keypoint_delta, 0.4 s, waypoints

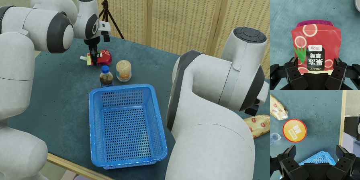R 240 743 505, 0 100 1, -42 1 -91, 85. L -193 1021 1059, 0 100 0, 15 0 -99, 67. Camera 1062, 0 77 64, 100 0 0

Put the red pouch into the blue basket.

L506335482501500542496500460
